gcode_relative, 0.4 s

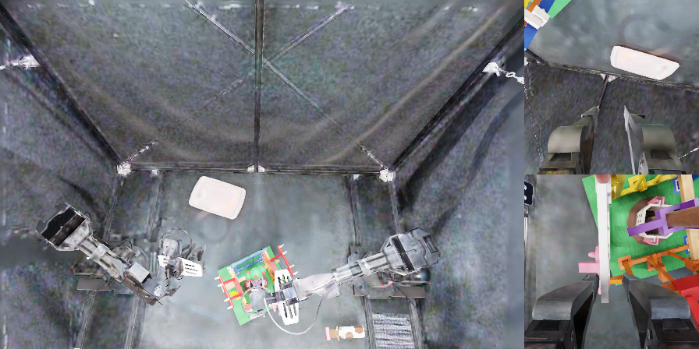R -121 -86 182, -4 19 -98, 98 18 0, 22. L 34 184 232, 75 -36 -55, 23 93 -28, 30. Camera -197 -1 1249, 44 -2 -90, 2 -100 3

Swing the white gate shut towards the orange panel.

T1 G91 G1 X7.5 Y3.4 Z1.2 A-0.2 B0.0 C5.5 S21.7
T2 G91 G1 X0.0 Y0.0 Z0.0 A0.0 B0.0 C0.0 S30.4
